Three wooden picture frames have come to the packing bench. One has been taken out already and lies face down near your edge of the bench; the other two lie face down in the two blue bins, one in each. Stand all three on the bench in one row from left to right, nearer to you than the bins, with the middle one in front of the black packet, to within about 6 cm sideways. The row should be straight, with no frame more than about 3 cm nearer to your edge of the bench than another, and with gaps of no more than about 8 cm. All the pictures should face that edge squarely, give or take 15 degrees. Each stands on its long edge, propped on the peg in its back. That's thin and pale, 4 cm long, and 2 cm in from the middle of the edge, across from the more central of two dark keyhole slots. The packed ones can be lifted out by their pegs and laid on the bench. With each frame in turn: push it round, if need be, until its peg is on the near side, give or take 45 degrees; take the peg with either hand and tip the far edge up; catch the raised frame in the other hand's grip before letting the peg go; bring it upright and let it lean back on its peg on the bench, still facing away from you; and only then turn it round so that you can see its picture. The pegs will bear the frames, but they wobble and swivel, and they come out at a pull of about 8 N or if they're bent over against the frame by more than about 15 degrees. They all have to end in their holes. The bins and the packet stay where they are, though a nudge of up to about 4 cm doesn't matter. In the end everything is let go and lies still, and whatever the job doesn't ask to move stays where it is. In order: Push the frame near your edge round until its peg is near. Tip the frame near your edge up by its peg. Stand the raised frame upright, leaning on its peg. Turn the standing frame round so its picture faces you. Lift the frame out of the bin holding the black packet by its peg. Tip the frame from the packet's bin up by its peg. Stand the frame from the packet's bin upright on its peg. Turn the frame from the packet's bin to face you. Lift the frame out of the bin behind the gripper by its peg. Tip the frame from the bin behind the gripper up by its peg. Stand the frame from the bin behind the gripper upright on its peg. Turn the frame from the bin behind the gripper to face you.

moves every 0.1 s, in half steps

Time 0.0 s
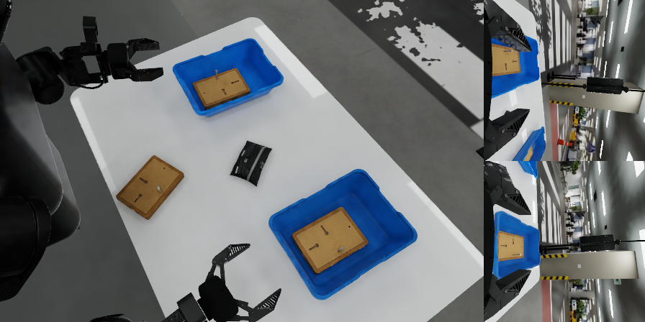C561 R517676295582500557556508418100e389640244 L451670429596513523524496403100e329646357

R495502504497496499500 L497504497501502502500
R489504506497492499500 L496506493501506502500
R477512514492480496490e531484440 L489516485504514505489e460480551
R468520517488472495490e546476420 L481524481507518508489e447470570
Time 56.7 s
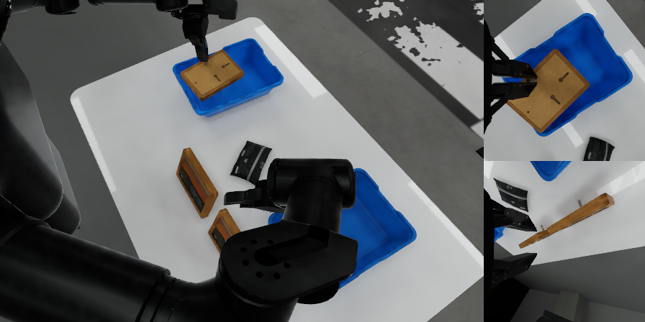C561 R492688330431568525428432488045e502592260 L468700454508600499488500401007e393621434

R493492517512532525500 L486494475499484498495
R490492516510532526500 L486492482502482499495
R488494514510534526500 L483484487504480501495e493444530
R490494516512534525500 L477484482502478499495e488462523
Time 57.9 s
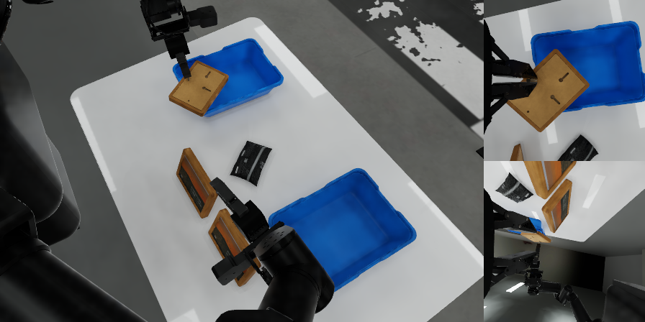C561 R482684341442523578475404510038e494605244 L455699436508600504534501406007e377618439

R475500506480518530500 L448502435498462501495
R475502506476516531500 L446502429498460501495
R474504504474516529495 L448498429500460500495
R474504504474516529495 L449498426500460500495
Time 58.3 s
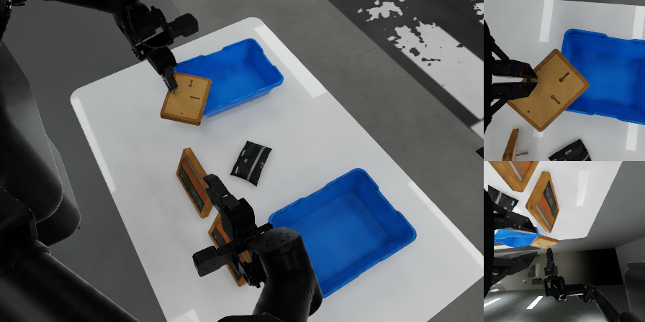C561 R477684343447525581499404529036e493605243 L445700423506600506561501421007e363619439

R473504502474514529495 L449498428500460500495
R472506503474514529500 L449498428497460499495
R472506503474516529500 L452498429497460499495e465496495
R469506502474516529500 L450498430500460500495e474502492
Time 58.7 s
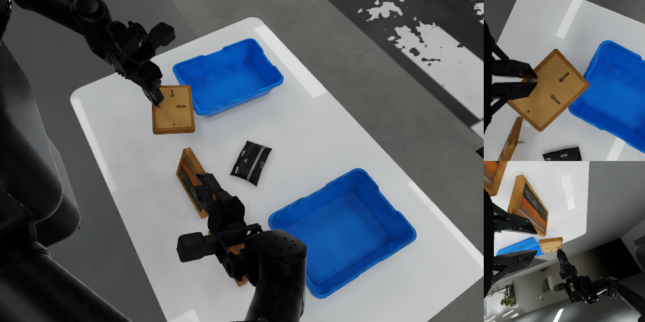C561 R471685344450529582523414545033e492605241 L436700410504600507583501444007e354619437

R466508500474516529500 L449502428500462500495
R466510500474516529500 L448506424498462501495
R464510499472514532500 L453508427497464499495
R464510499472514532500 L456508430496466499495
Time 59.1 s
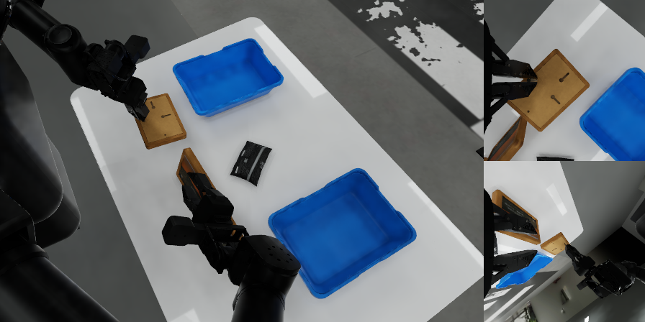C561 R465686345452534581546431556033e491605238 L426701398502600509595501470007e352625433

R464512499474516529500 L459508438496468501495
R464512499474516529500 L465506444498470501495e568494522
R460512498474516529500 L474512460502478499495
R460512498474516529500 L479522467502484499495
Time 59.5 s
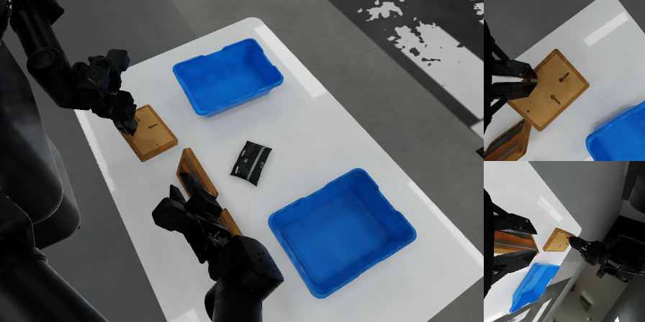C561 R458689346454540579565454561033e489604236 L420704388500600508599501490007e361627433

R457512497474516529500 L484544478500490500495
R459512496474514529500 L493560490
R457514497474514529500 L496568499
R460514498474514529500 L496570501
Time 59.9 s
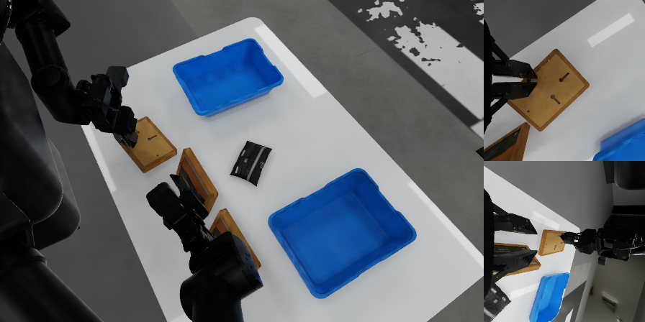C561 R451691346453545577579481559033e489604234 L418716385500600507600501493007e363631431

R463512497479512526500 L499560503
R470510497483510520500 L501550504
R478508497487506513500 L503534503
R484504497492504509500 L503522503
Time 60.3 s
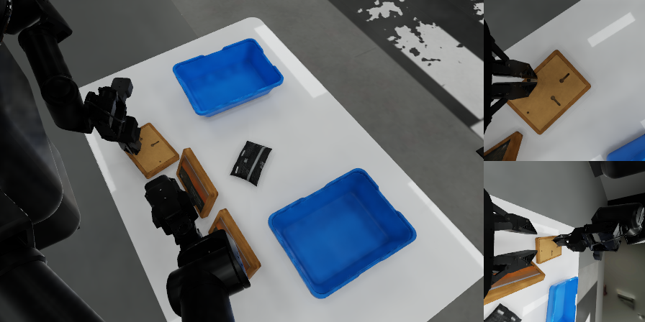C561 R445693345452547575584497555033e489605235 L418725385500600508600501493007e364634429

R493502498496502506500 L503512501
L503508501
L503504501
L503500503e510496505
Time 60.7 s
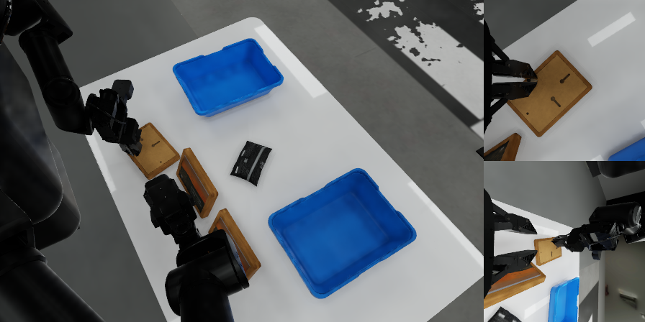C561 R445693345452547574584499555033e489605235 L418726385500600508600501493007e364634429

Le510496505
hold
hold
hold
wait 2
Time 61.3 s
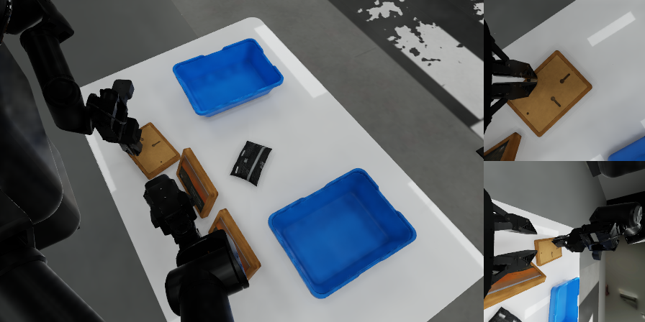C561 R445693345452547574584500554033e489605235 L418726386500600508600501493007e365634429

hold
hold
hold
L500500500500498500520
L500500500500498500520
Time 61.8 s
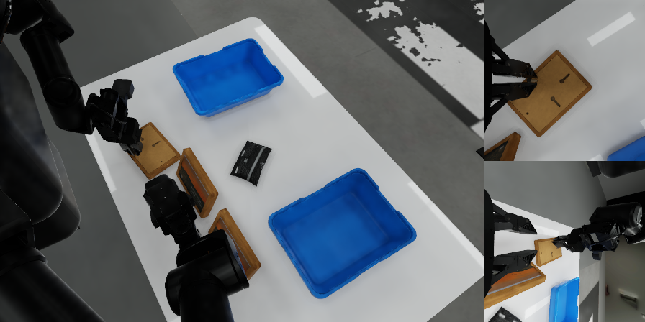C561 R445693345452547574584500554033e489605235 L418726386500600508600500493013e365633429

R496504508 L499490498500498500516
R494508513 L499480496500500500507
R483518526 L501454496
R480528536 L501434496
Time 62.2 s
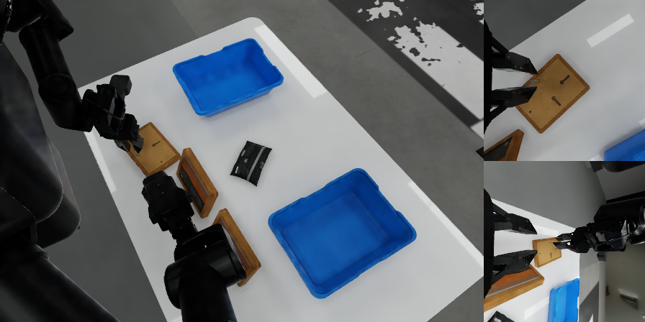C561 R442695349452547574584500555033e490608239 L418720386499600508600501493024e365632431

R469536548 L503422497499502496500
R467542553 L501418497498504494500e504466524
R463542556 L499438504498512486508e478454528
R465542555 L501460508498520475508
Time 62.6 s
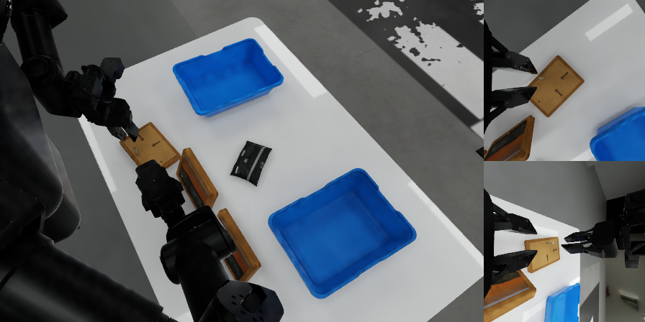C561 R435703360452547574584500555033e492616251 L419707387509599508599492487028e361624435

R465542555501502497500 L489488518498528469508
R463542556 L485504519499534465505
R466538551 L477512526501538464505
R473534547 L479512526503542463500
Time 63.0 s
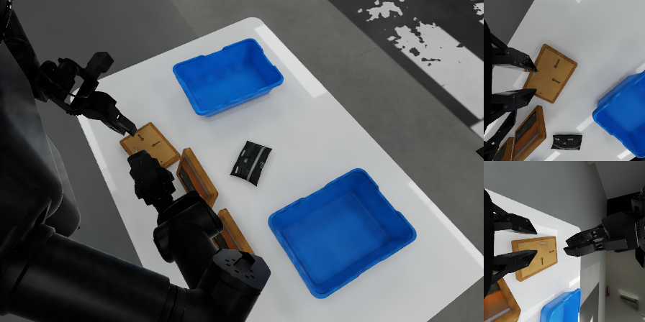C561 R427710370452547574584499554033e490625263 L419706390538592501586465462035e343607438

R485526532 L477512533507544464506
R492518520 L476510531509548463505
R501510508 L474508531510552467506
R503504503 L476506531512554471500
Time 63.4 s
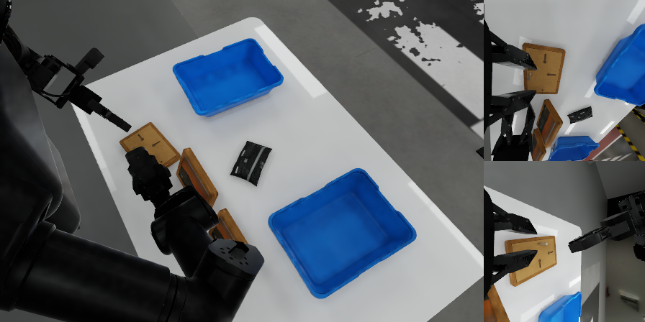C561 R425713374452547574584499554033e489628267 L416706394560579487554448434041e333593436

R507502502 L482498529514556472506
R507502502 L486492530515556474500
R504502501 L488488527515558481506
L492484526513558483500
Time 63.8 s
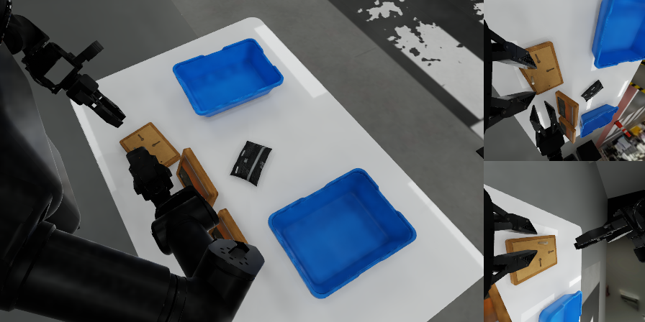C561 R425713374453547575584499554033e489628267 L413704397563569465511448415046e330588435

L498482526512554492505
L495484525511550503500
L503480522509544514505
L507480521509538522500e521494512
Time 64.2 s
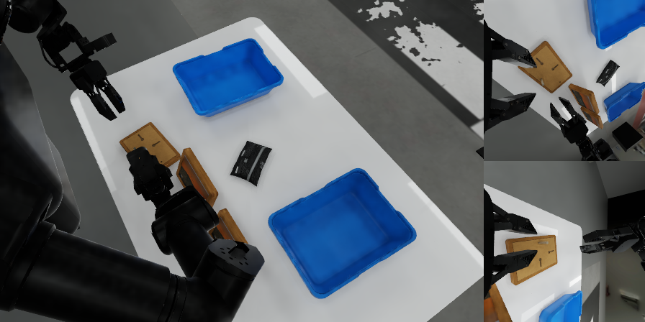C561 R425713374453547575584499554033e489628267 L410701401543575451484452414051e331586435

L514476518507542523505e534512521
L513480513502546527500
L520488523500546527500
L529490531497548524500
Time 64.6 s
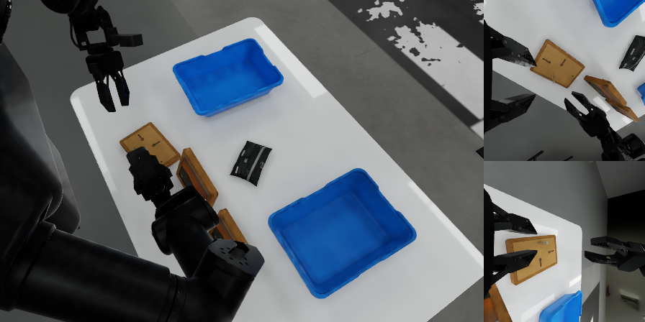C561 R425713374453547575584499554033e489628267 L410698404508581441466447422055e342593440

L534500533491546518500
L537508536485544513500
L533518536483540507500
L531522532482536504500
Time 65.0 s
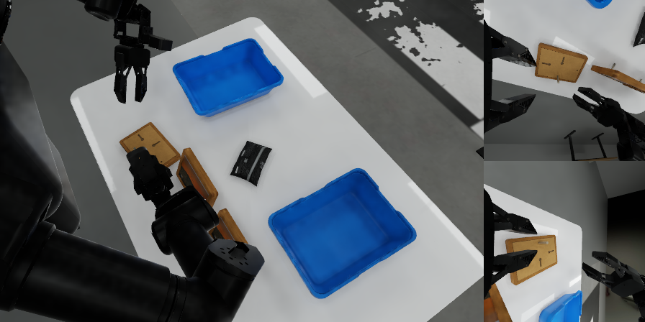C561 R425713374453547575584499554033e489628267 L416700410482574435449436443055e358607442

L519520525486526502500
L514516518492516501500
L507508510496506499500
L505504503
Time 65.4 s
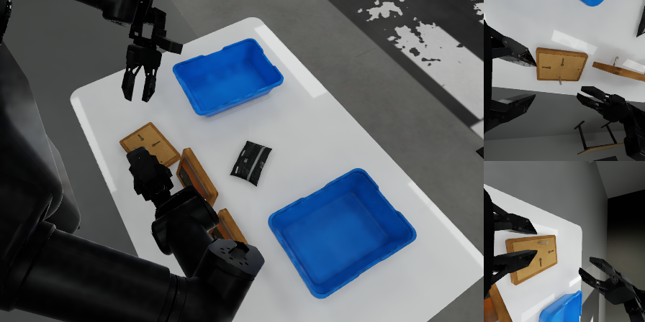C561 R425713374453547575584499554033e489628267 L418702414475570433444433451055e365612442

hold
hold
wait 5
R495508510
R489516518
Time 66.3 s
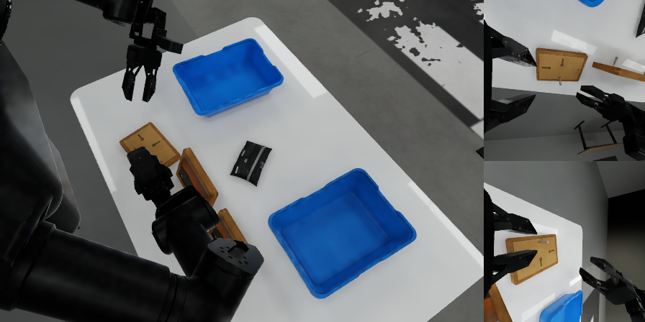C561 R425714375453547575584499554033e488629269 L419702414475570433444433452055e365612442

R476528535
R471540547
R472536545
R478528535
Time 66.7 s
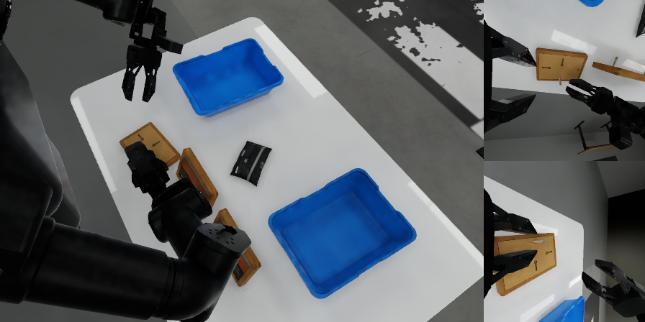C561 R420721383453547575584498554033e484635277 L419702414475570433444433452055e365612442

R480520530
R478518528
R484512522498502501495
R488508514498502501495
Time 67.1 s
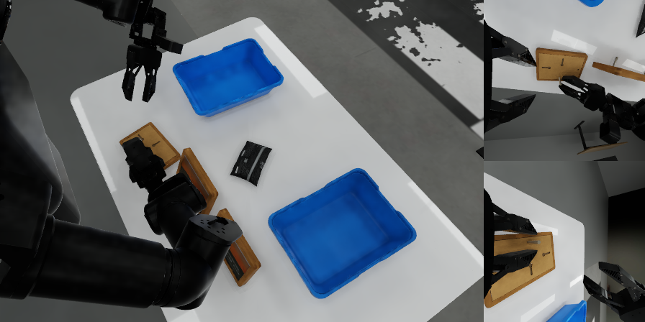C561 R417724388454547575585499553031e480638281 L419702414475570433444433452055e365612442

R494504508500500500468
R497502503500498500470
R500500500500498500479
R498498501500500500495
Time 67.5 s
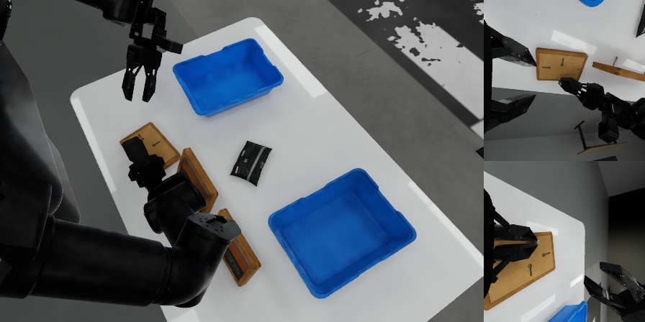C561 R417725388454547575585499553006e480639282 L419702414475570433444433452055e365612442

R498498501500500500495
R498498501500500500495
R498498501503500497495
R498496501506500494495
R496492499513500487495
R496488499519498481495
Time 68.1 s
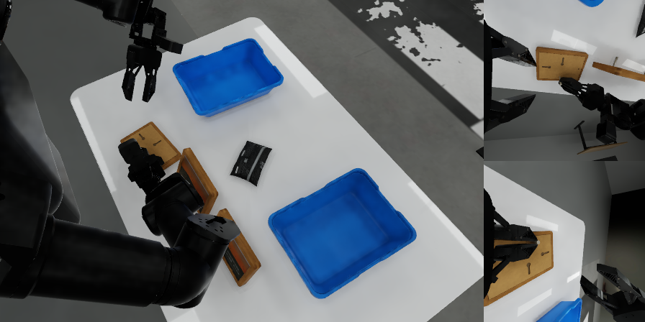C561 R417724389457546578584489553006e480639281 L419702414475570433444433452055e365612442

R490488495520498479495
R490488495520500479495
R487492492522500476495
R486494490522500476495
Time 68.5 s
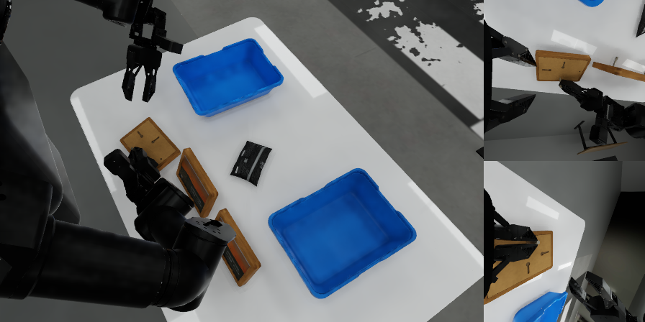C561 R417722388465541584580467549006e479640281 L419702414475570433444433452055e365612442

R484494488520500479495
R480494492520498479495
R482496491522498476495
R485496492522500476495
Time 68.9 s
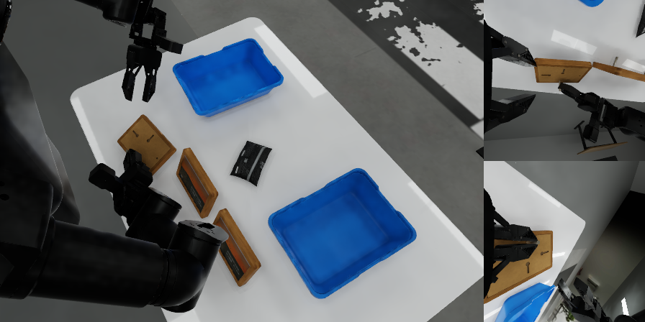C561 R414721386471533590573446543006e476642281 L419702414475570433444433452055e365612442

R486500490520500477495
R484500490522500476495
R487502492522500476495
R486502490522500476495
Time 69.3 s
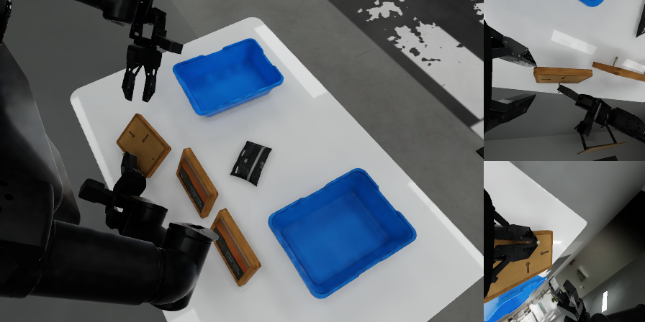C561 R412721384476523594562429533006e472645281 L419702414475570433444433452055e365612442

R487502492520500477495
R486502490520498477495e470520493
R489502493514498485495e475518489
R496502495510502491495
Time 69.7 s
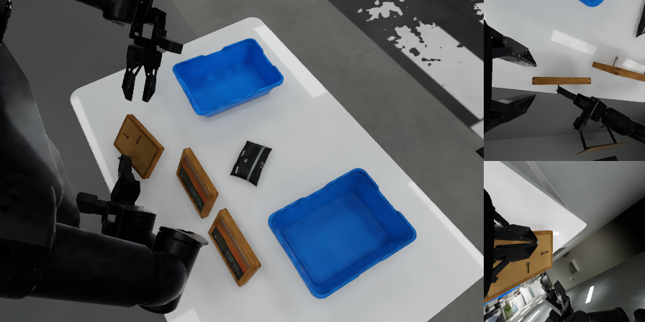C561 R410722382477516596551418526006e468648281 L419702414475570433444433452055e365612442

R503498501506502494495
R499496503
R497496503
R498496501
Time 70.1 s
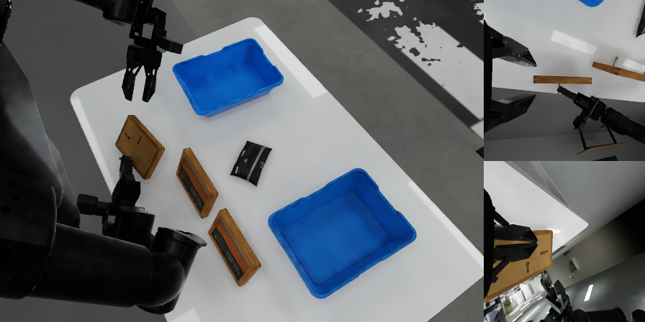C561 R410723382478515596550417524006e467648280 L419702414475570433444433452055e365612442

R498496501
R498496501
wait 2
L496508493
L491518486
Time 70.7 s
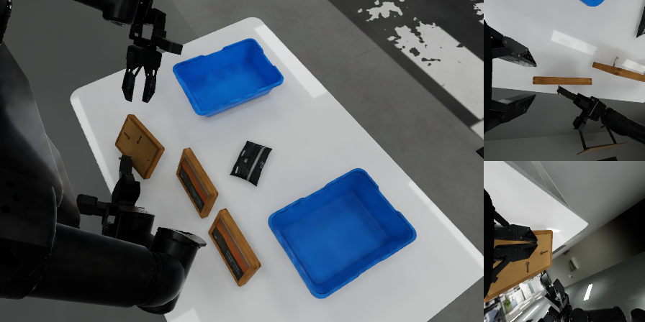C561 R410722382478514597550416524006e467649280 L418703413475570433444433451055e365612442

L486534471498498501500
L483542459
L480544456498500501490
L481540456500500500490
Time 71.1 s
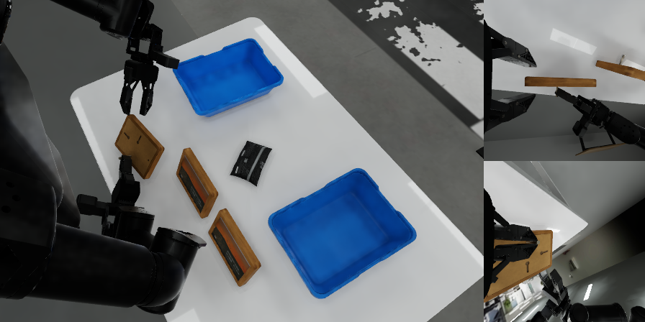C561 R410722382478514597550416524006e467649280 L415711406476569432444433451051e364615441

L486530464500500500489
L490520476499502503494
L497510490501500502460
L499504498500500500460
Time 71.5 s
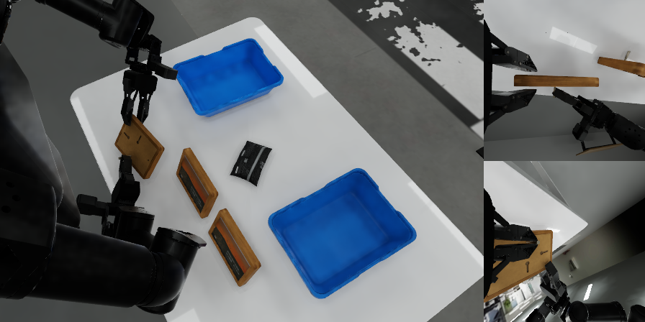C561 R410722382478514597550416524006e467649280 L414715402475569432444432452028e365617440

L498500501500500500466
L499500503500500500480
L499500503500500500480
L499500503500500500480
R500500500501500502514
R500500500501500502514
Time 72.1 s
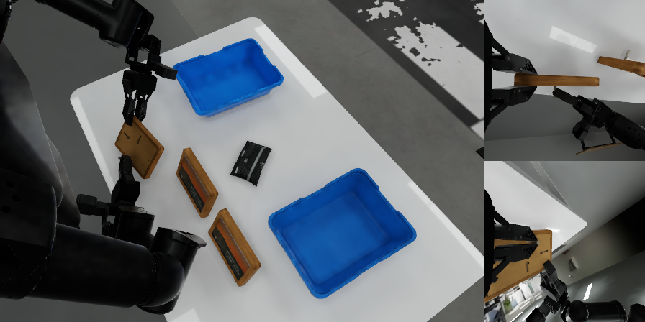C561 R410722383478514597550417523011e467648280 L414715402475569432444432452021e365617440

R505498488498500501511
R507498477497500499505
R516486446 L506492498504504494490
R521476422 L510486499509510489490
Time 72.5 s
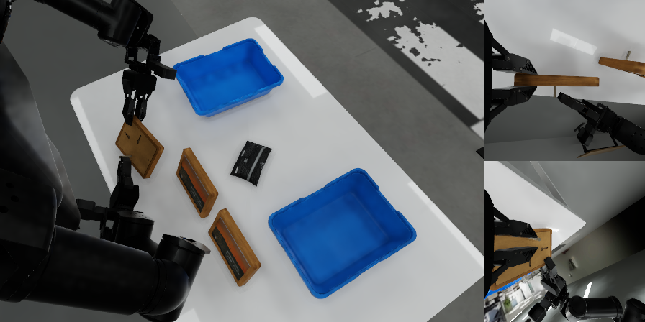C561 R411718376478514597550417523018e470646275 L414715402476571434442435451021e363616440

R527470395498500501511 L519474500519520475490
R527464382498500501511 L528468502526528464490
R528472379498500501524 L527470500527532460490
R526480386498500501519 L527478498524534457490
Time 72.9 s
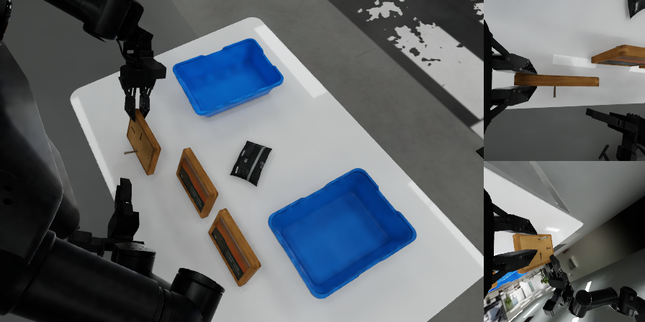C561 R417712354478513597550416523035e478639260 L419711404485587453420461455021e357609442

R519492416498500501519e509470438 L519486500521536453490
R513498443497500499511e503480457 L515490501521534453490
R507500475498500501506 L508494504516534453490
R503502489 L506494506512534452490
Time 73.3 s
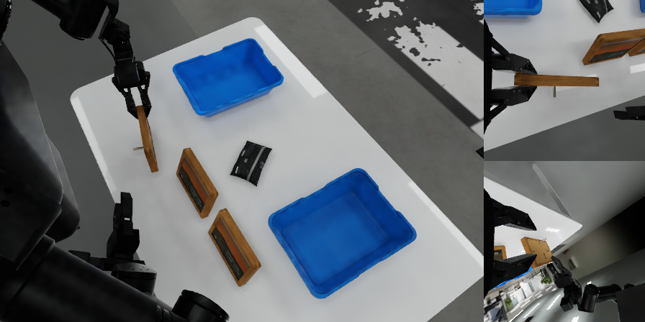C561 R419710344478514597550417523049e479635252 L423709406508594467403499474021e348602441

R503504497 L502500514511532455490
R503506497 L501504516509532455490
R503506497 L499512517503524463490
R501504497 L496518520502516474490
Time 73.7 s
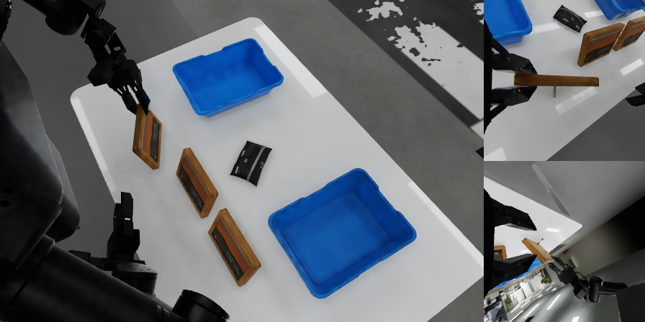C561 R419710344478514597550417523049e479635252 L424710409529590468404529495021e342597440

L498514513502510487490
L499508504501504496490
L504502499499500496530
L503500497499500498530
